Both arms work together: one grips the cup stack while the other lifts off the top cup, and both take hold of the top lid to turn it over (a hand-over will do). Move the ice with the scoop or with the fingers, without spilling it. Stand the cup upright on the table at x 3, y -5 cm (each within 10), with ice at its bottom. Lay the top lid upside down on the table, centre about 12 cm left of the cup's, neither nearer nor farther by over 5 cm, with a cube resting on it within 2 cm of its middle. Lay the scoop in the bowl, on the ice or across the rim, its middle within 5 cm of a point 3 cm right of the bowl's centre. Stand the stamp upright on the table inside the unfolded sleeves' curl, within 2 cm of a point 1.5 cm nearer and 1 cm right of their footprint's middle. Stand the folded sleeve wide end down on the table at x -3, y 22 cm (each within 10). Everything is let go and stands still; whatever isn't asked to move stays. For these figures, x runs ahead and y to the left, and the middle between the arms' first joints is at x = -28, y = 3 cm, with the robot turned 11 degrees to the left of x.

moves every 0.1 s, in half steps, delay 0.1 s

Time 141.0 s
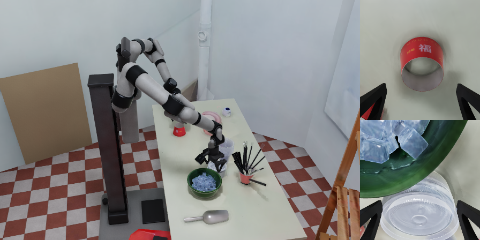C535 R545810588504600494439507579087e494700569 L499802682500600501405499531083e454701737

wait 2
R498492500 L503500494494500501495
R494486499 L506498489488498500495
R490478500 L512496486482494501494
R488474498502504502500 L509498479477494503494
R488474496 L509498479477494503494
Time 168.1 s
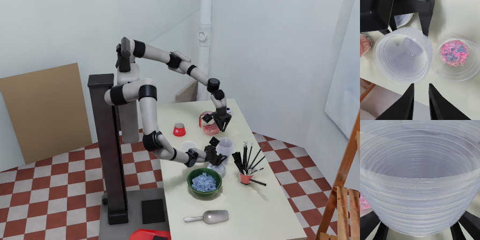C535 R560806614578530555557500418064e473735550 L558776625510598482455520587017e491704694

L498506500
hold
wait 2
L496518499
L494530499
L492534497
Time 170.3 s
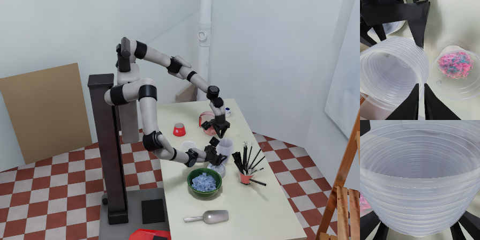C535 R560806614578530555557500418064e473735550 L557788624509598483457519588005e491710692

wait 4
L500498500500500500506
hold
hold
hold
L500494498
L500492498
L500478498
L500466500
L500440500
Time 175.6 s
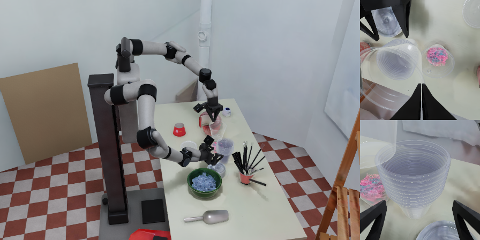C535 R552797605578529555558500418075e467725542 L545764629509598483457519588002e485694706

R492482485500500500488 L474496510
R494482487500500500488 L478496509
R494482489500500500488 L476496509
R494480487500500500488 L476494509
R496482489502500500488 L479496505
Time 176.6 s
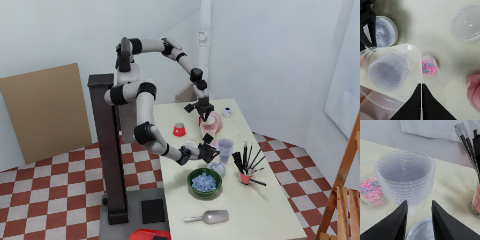C535 R551791600579529554557500418027e466717540 L534766631508598483456519588002e481691712

L478520497
L483518495
L483518495
L481520495
L483516495
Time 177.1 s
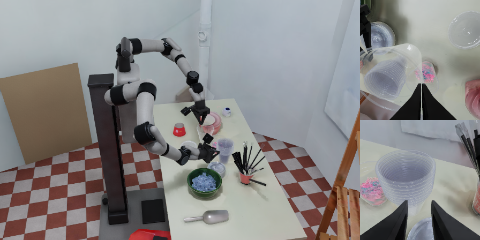C535 R551791600578529555557500418027e466717540 L529770630509598483456519588002e480691713

L484516496
L483516495
L477520494
L477520494
L481520493
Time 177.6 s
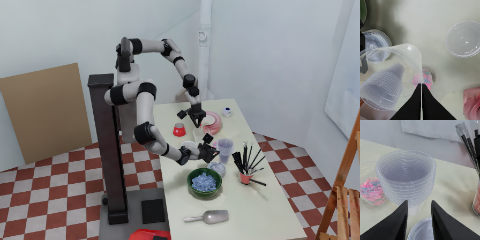C535 R551791601578529555557500418027e466717540 L524774629509598483456519588002e480693713

L479520493
L477520492
L481516491
L483516491
L481518491
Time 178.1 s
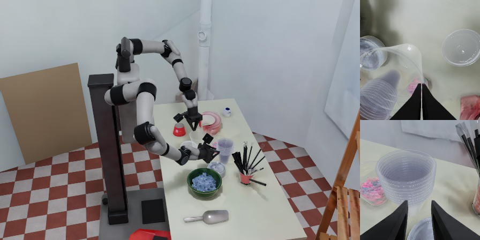C535 R551791601578529555557500418027e466717540 L520779629509598484455519587002e480695713

L477522490
L477522490
L479520491
L477522490
L477522490
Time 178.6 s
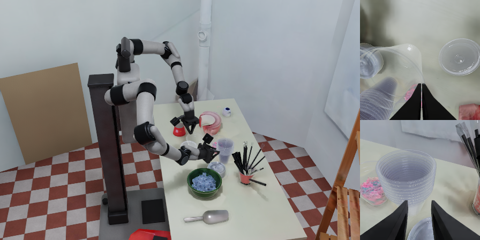C535 R551791601578529555557500418027e466717540 L515785628509598484455519588002e481697713

L483514491
L485516492
L487520494
L481528495
Re493506495 L485526494
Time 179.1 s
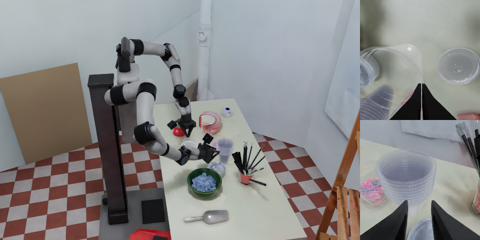C535 R551791601578529555557500418027e466717540 L511790627509598484456519588002e481700712

Re493506495 L487524494
L486526496
L490518497
L495518495
L498524498
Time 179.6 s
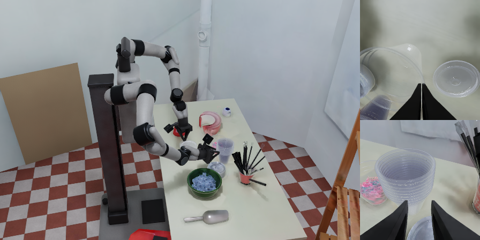C535 R551791600578530554557500418027e465718539 L507795626509598483456519588002e481703711

L494532499
L496522499
L502512498
L505510497
L502510498498500500519
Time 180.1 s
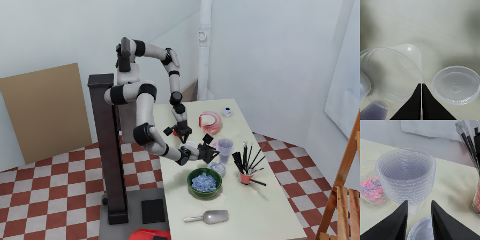C535 R551791600578530555557500418027e465718539 L506800626509598483456519588002e482706711

L500504498498500500519
L502502500500500500513
hold
hold
hold
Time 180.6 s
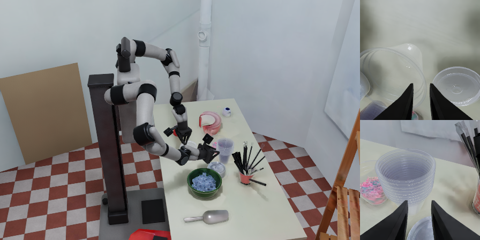C535 R551791600578530555557500418027e465718539 L507801626509598483456519588020e482706711

hold
L498492502
L497482504
L499478506
L497478506500500498540
L501478506500500498540
L501480508500498500538e492492513
L500482510500498500518e492494513
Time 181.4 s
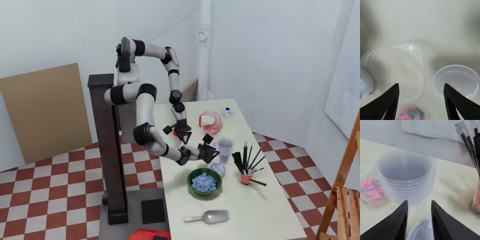C535 R551791600578530555557500418027e465718539 L506797627509598482457520588059e481704712

L499486508500500500507
L497488506
L499486506
L501484504
L501486504
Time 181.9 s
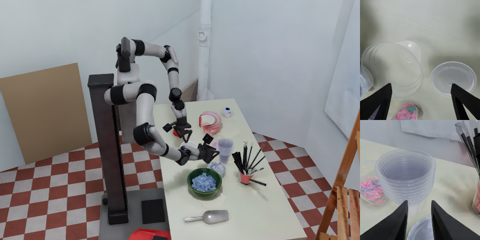C535 R551791600578530555557500418027e465718539 L505795628509598482456520588071e480703714

L499488504
L499488506
L499486506
L499486506
L499486504
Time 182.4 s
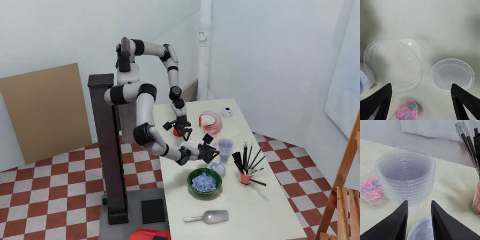C535 R551791600578530555557500418027e465718539 L506793629509598482456521588071e479701715

L499486506
L499486506
L499488506
L500492502
L500494502
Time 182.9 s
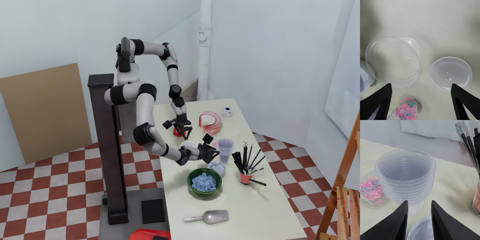C535 R551791600578530555557500418027e465718539 L505791630509598482456521588071e479700716

L498494502
L498494502
L500494502
L500496502
L500496502
L500496502
L500496502
L500496502
L500496500
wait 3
L504498501500496502500e500500500
L518500501495490503500e500504502
L542502504489480504500e499510506
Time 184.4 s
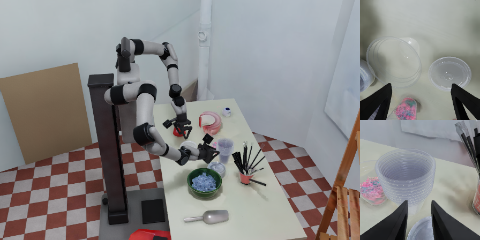C535 R551791600578530555557500418027e465718539 L505790629508598481455520587071e478700716

L564506508483468507500e499516508
L583508515478456509500e497522510
L596508521472448512500e496526512
L614506534468438511500e496530514
L629506554466430511500e494532515
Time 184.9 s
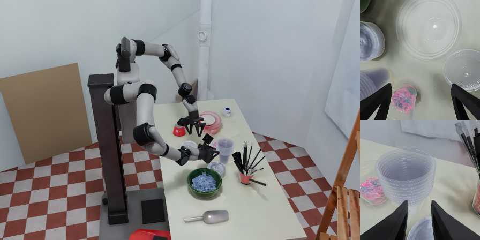C535 R551791600578530555557500418027e465718539 L525788631510594466427530562071e478703718

L634508573462424510500e492534515
L641510599462418510500e491536517
L639514625462414510500e489538517
L629518647462410508500e487538516
L611528673465406507500e485536516
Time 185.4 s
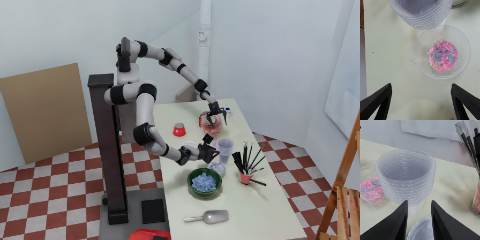C535 R551791600578530555557500418027e465718539 L562786653534579449406532487071e477711721

L592538694467406507500e485536516
L567544707471408508500e485536516
L541550709475412506500e484532514
L514554700477418507500e484530512
L492556685481426507500e486528510
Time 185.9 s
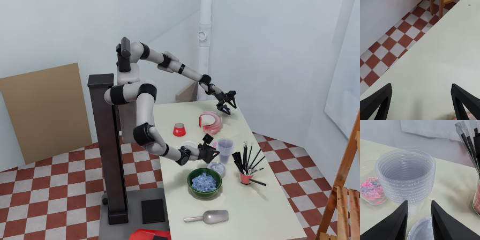C535 R551791600578530555557500418027e465718539 L583792701566568469447513416071e474718725

L479552663485436508500e486524510
L472546631489448506500e489520506
L471538597493462507500e491514505
L477530559497476506500e495510503
L486518526499488504500e498506502
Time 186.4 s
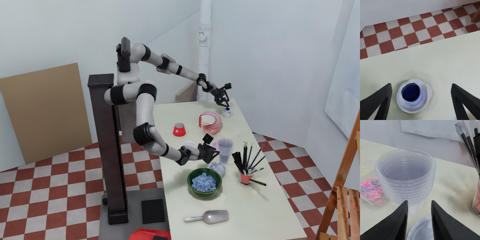C535 R551791600578530555557500418027e465718539 L580800735573568493490500401071e471722727

L491512509
L493512507
L493512507
L491512505
L491512507
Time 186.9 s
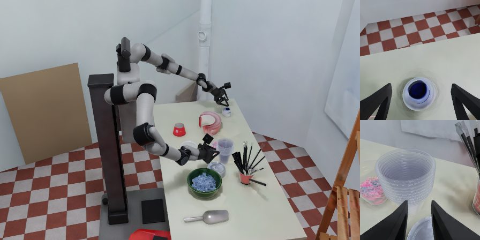C535 R551791600578530555557500418027e465718539 L580800736573568494492500400071e471723726

L491514505
L491514505
L491514503
L491514503
L491512505
L491512505
L491512503
L491514505
L489528506502498510500
L487540506501500518500
L491546503503500521500
L499538492502500516500
L506526489500502510500
L503516492501502506500
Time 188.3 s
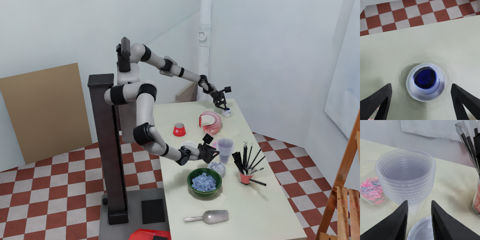C535 R551791600578530555557500418027e465718539 L577809739563577496495500400071e476724721

L501518496
L502518498
L503518496
L503518494
L499516494
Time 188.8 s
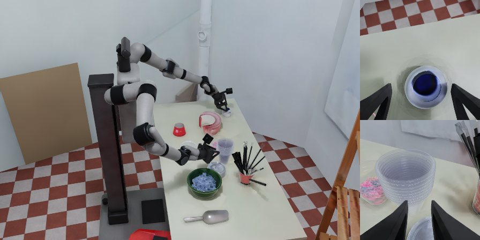C535 R551791600578530555557500418027e465718539 L579811739562578497494500400071e480725716

L499516494
L501518496
L501518496
L493522491499502504495
L489522492499502504495
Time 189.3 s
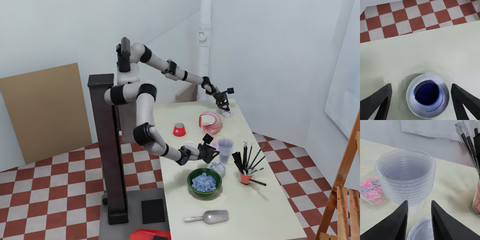C535 R551791600578530555557500418027e465718539 L581811739563577497494501400070e483726713

L488516498499500504494
L490514500501500504494
L492512501501500504494
L490514498499500504494
L488516496499500504494
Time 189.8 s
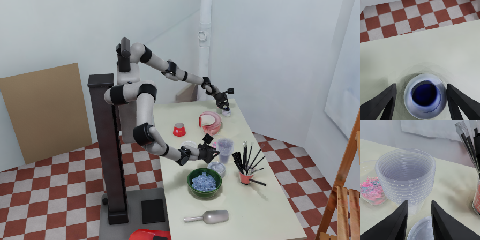C535 R551791600578530555557500418027e465718539 L582811739563577497494501400059e483726713

L488516498501500504494
L488516500501500504494
L490516500502500502494
L490516502502498502494
L488516500501500504494
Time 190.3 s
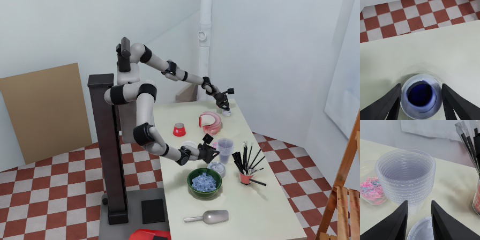C535 R551791600578530555557500418027e465718539 L582811738563577496493500400047e483726713

L486516500501500504494
L488516500501500504495
L488516502501498504495
L488518502501498504494
L488516500501500504495
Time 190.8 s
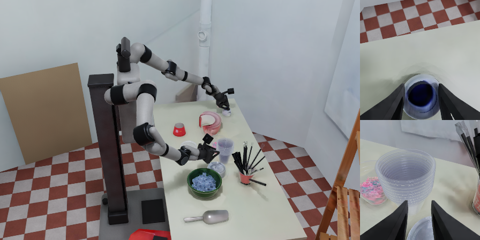C535 R551791600578530555557500418027e465718539 L582811738564577496493500400039e483726713

L488518498501500504494
L488518500501500504494
L488518500501500504494
L488518500501498504494
L488518500501498504494
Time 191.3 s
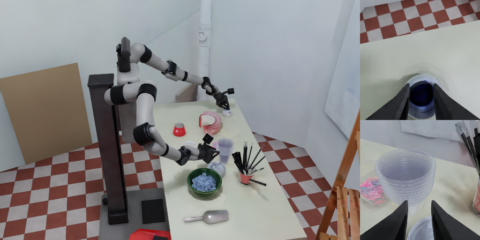C535 R551791600578530555557500418027e465718539 L582811738564577496493500400027e483726713

L486518500499500504494
L486518500499500504494
L488516502501498504494
L488518500501498504494
L488518500501500504494
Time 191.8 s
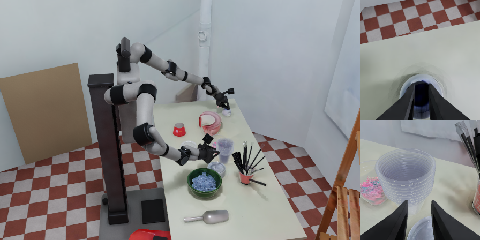C535 R551791600578530555557500418027e465718539 L582811738564577496493500400016e483726712

L486518502501500504495
L486518502501498504495
L488516502501500504495
L488518502501500504495
L486518502
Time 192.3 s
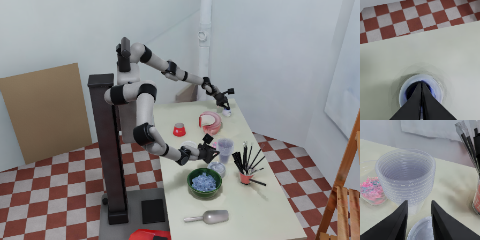C535 R551791600578530555557500418027e465718539 L582811738564577496493500400001e483726712

L486518502
L488518500
L488516502
L486518502
L486516502
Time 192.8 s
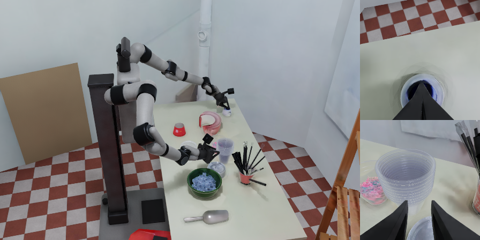C535 R551791600578530555557500418027e465718539 L582811738564577496493500400000e483726713

L488518500
L488518500
L486518502
L488516500
L488516502
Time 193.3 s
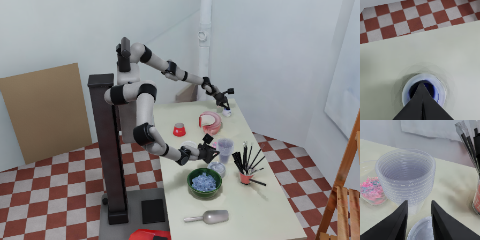C535 R551791600578530555557500418027e465718539 L582811738564577496493500400000e483726713

L486518502
L486518502501498504540
L488518502501498504540
L488518502501500506540
L486520502501500506540
L486518498501500504532
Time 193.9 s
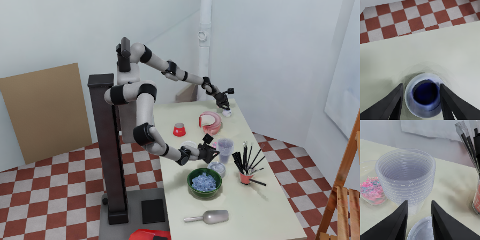C535 R551791600578530555557500418027e465718539 L582811739564577497494501400051e483726712

L488516496499500504517
L488514500
L491510503
L491512503
L491510503
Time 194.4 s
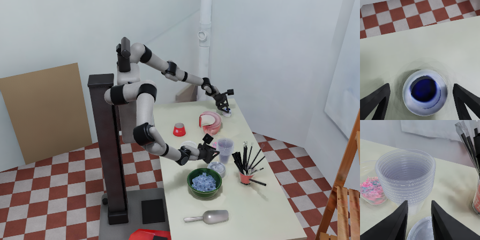C535 R551791600578530555557500418027e465718539 L581812738563578496494500400075e483726712

L490516500
L488522498
L490522500
L489524494
L487524492
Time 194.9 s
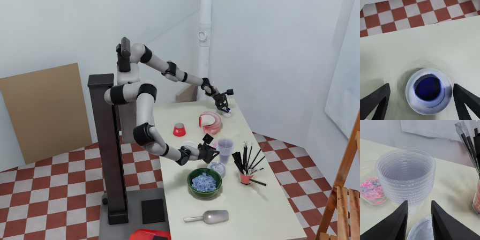C535 R551791600578530555557500418027e465718539 L580814739563578497495500400075e483727712

L489522492
L491520495
L493516495
L494512497
L494510497
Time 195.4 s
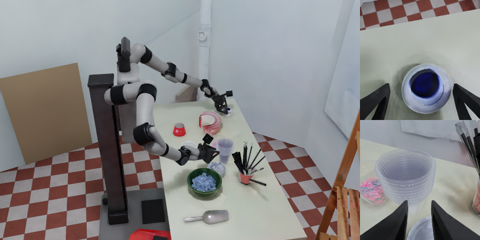C535 R551791600578530555557500418027e465718539 L579816738562578496494500400075e482728712

L492512497
L492512497
L494512497
L494512497
L492510497
L494508497
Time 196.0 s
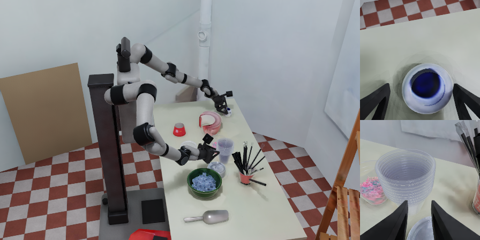C535 R551791600578530555557500418027e465718539 L579817738562578497494500400075e482729712

L496504499
hold
L498504502
hold
L498502502
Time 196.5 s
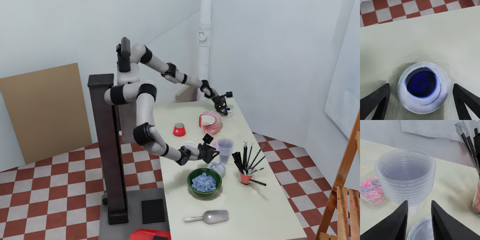C535 R551791600578530555557500418027e465718539 L579817738562578496494500400075e482729712

L496504499
L496504499
L496504501
L496504501
hold
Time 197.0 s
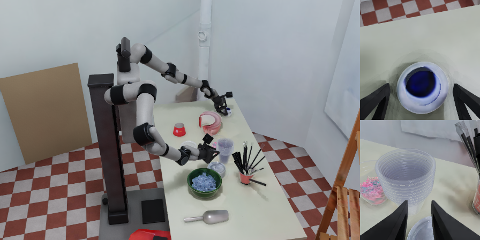C535 R551791600578530555557500418027e465718539 L579817737562579496494500400075e482729712

hold
L502500498
L504494499
L506492501
L505494497
L505496497
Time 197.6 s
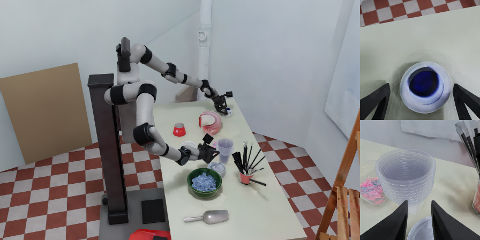C535 R551791600578530555557500418027e465718539 L579817738561579497495500400075e482729712

L503498496
L503498496
L501500496
hold
hold
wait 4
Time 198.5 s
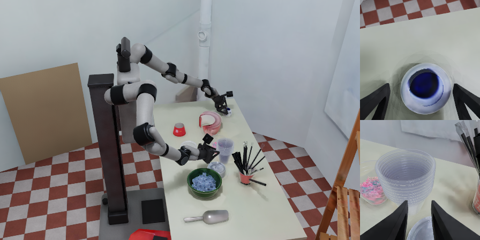C535 R551791600578530555557500418027e465718539 L579817738561579497495500400075e483729712

hold
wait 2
L505496497
L507492493
L507494493500500498495
L504496499500500500495
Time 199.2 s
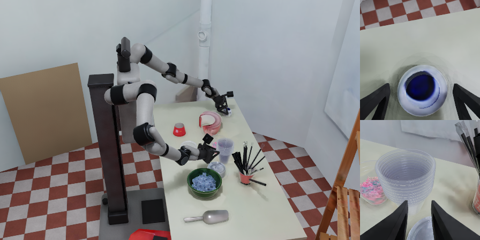C535 R551791600578530555557500418027e465718539 L580816737561579497494500400074e483729711

L502498502500498500494
L502498502500498498494
L498500502500500500494
L499500504500498500494
L501498506500498498494
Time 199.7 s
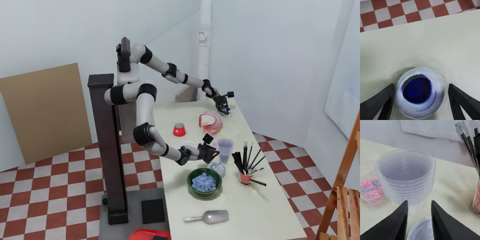C535 R551791600578530555557500418027e465718539 L581816736561579496493500400063e483729711

L499500508500498500494
L497500508500498500494
L499500506500498500495
L497502504500498500495
L497500506500498500507
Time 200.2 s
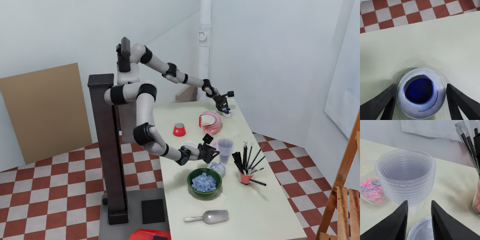C535 R551791600578530555557500418027e465718539 L581815736561579496494500400059e483729711

L497502504
L499500506
L499500506
L499500508
L497500508
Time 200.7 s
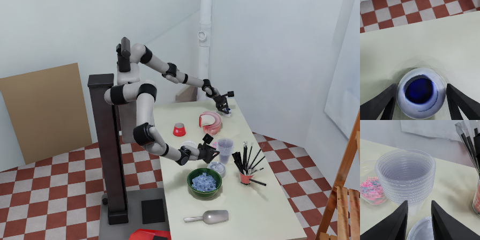C535 R551791600578530555557500418027e465718539 L581815736561579496494500400059e483729711

L497500504
L497502506
L499500506
L499500506
L499500508
L497500508
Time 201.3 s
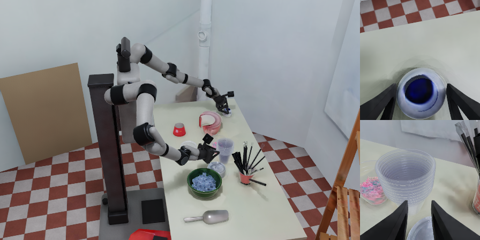C535 R551791600578530555557500418027e465718539 L581815736561579496494500400059e483728711

L497502506
L499502506
L499500508
hold
hold
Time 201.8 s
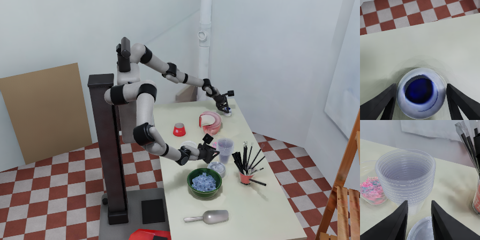C535 R551791600578530555557500418027e465718539 L581815737561579497494501400059e483728711

hold
hold
hold
hold
hold
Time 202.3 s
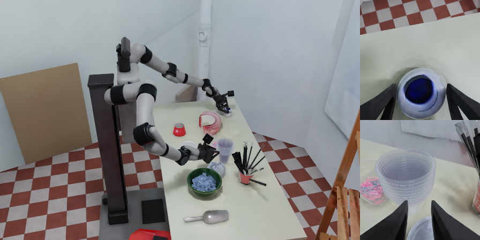C535 R551791600578530555557500418027e465718539 L581815737561579497494500400059e483728711

L498494500
L498488498
L497466493502504500500
L493466503
L491448509506502499500
L477426494508508503500
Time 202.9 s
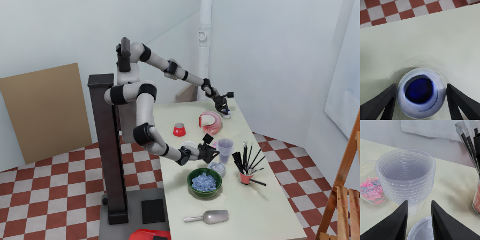C535 R551791600578530555557500418027e465718539 L578813731559581493490498400059e482722712

L470408469505516505500
L466410460505518505500e452436565
L458426459507518507500
L448462460506518511500
L452482456506518511500
